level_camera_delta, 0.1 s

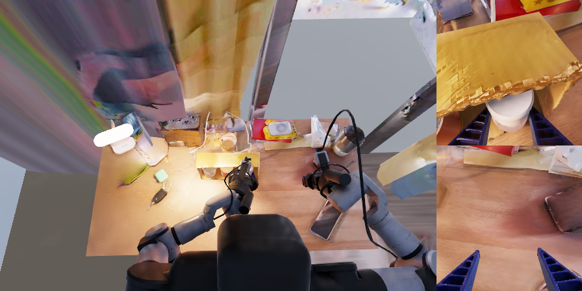R 351 1061 316, -10 87 49, 98 0 20, 66. L 109 1172 367, 29 64 71, 94 -6 -32, 42. Camera 1239, -1 92 39, 100 2 0

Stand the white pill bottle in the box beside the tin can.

R500500500500500500499 L499504518500500500458
